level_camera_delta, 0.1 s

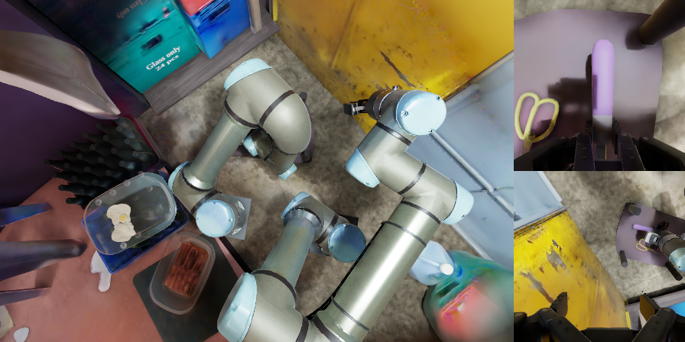R 244 761 279, 0 91 41, -99 7 -15, 87. L -8 1303 306, 0 100 -1, -7 0 -100, 25. Camera 1391, -8 99 11, 100 9 0

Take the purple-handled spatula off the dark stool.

R491514505498496499500 L500483499500500500475
